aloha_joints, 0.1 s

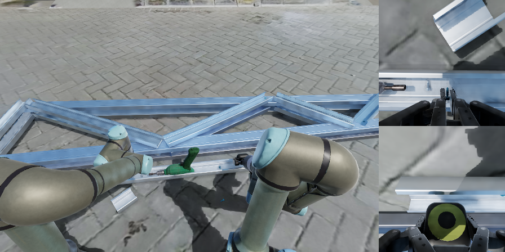R joints 68 -69 145 -209 -71 -19, 533 -288 72, 71 6 -71, -9 100 0, 69. L joints 75 -80 123 -135 -91 -20, 480 309 58, 1 0 -100, -9 100 0, 9. Camera -112 15 985, 71 -1 -71, -3 -100 -1
[1.303, -1.388, 2.151, -2.350, -1.581, -0.349, 0.11, 1.181, -1.202, 2.535, -3.640, -1.244, -0.340, 0.78]

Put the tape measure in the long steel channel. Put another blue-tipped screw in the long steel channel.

[1.305, -1.335, 2.174, -2.425, -1.581, -0.346, 0.00, 1.180, -1.103, 2.541, -3.741, -1.244, -0.340, 0.39]
